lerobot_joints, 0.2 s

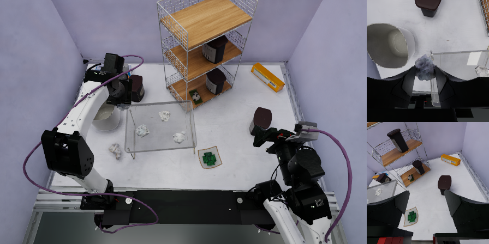R joints 14 11 40 -35 14 17, 182 -293 287, 100 2 -9, -1 -96 -27, 91. L joints -10 93 87 -57 -5 -7, 361 254 195, 46 5 -89, -1 -100 -6, 43. Camera -156 -10 940, 49 2 -87, 0 -100 -2
{"right_j1.pos": 14.2, "right_j2.pos": 10.8, "right_j3.pos": 40.2, "right_j4.pos": -35.4, "right_j5.pos": 13.6, "right_j6.pos": 16.8, "right_grip.pos": 100, "left_j1.pos": -9.9, "left_j2.pos": 92.8, "left_j3.pos": 86.9, "left_j4.pos": -56.7, "left_j5.pos": -5.3, "left_j6.pos": -7.3, "left_grip.pos": 47}

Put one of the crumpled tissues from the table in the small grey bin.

{"right_j1.pos": 14.2, "right_j2.pos": 10.8, "right_j3.pos": 40.2, "right_j4.pos": -35.4, "right_j5.pos": 13.6, "right_j6.pos": 16.8, "right_grip.pos": 100, "left_j1.pos": -4.1, "left_j2.pos": 90.8, "left_j3.pos": 86.2, "left_j4.pos": -53.7, "left_j5.pos": -2.6, "left_j6.pos": -1.5, "left_grip.pos": 41}
